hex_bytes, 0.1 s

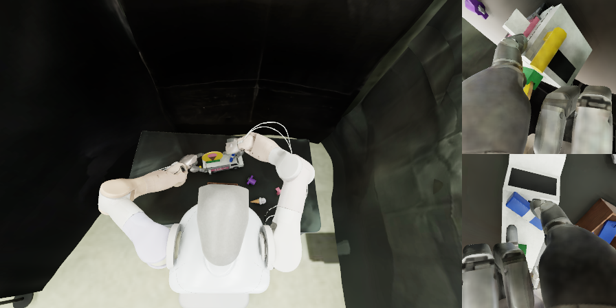R 33 1089 528, 6 98 20, 95 0 -31, 35, tips -48 -75 200, -44 -118 199, -22 -78 98, -3 -80 91, 16 -86 80. L -148 1137 480, 58 81 8, -17 2 99, 73, tips -54 57 198, -54 146 198, -25 79 97, -3 80 94, 15 86 83. Camera 1219, 2 90 44, 100 -2 0

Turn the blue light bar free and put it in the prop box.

7C47FF84E7FC80081D9AF80080080080080080080080080080080080080080080080080080080080080072C800800800800800800800800800800800800800800800
